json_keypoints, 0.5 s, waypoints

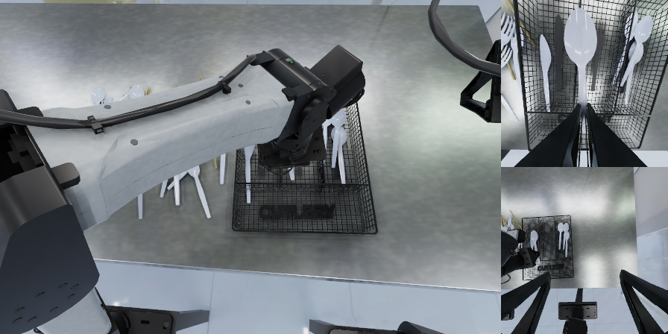R 271 -274 319, 49 1 -87, 1 -100 -1, 98. L 310 -55 94, 24 -5 -97, 15 -99 9, 9. Camera 62 -25 560, 43 8 -90, 8 -100 -5
{"right": {"points": [211.6, -275.1, 423.0, 270.2, -215.0, 318.9, 271.3, -333.0, 318.3]}, "left": {"points": [281.5, -49.6, 210.4, 312.1, -69.7, 95.2, 307.9, -41.3, 92.8]}}

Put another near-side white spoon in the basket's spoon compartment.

{"right": {"points": [211.5, -275.1, 423.0, 270.1, -214.9, 318.9, 271.2, -333.0, 318.3]}, "left": {"points": [305.1, -128.4, 201.4, 330.1, -148.9, 85.3, 328.5, -126.1, 83.2]}}
